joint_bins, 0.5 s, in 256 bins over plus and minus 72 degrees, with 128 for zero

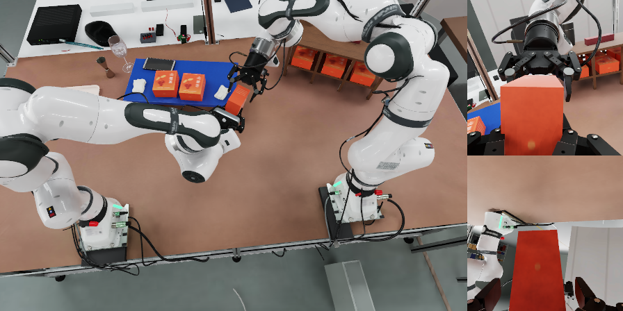R joints -3 22 36 -108 47 92 40, 320 -79 312, -76 52 -39, -48 -85 -19, 88. L joints -68 3 -13 -133 105 126 -123, 269 -55 317, 86 -43 -28, -49 -85 -21, 50. Camera -320 -10 1136, 43 -3 -90, -10 -99 -2

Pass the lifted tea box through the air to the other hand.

129 128 127 128 128 128 128 255 128 128 128 128 128 128 129 30
